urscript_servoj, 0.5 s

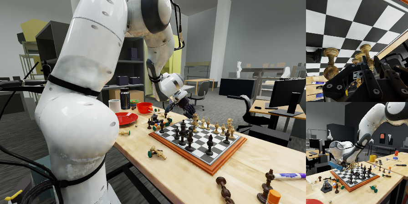R joints 7 23 9 -113 -62 132 135, 651 66 66, 35 -54 -77, 93 33 19, 22. Camera -39 -310 370, 64 73 -25, 75 -66 0
servoj([0.1248, 0.3969, 0.1565, -1.9801, -1.0762, 2.3121, 2.3515])
rq_move(191)

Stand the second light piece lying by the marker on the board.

servoj([0.1263, 0.4017, 0.1552, -1.9760, -1.0769, 2.3114, 2.3519])
rq_move(121)
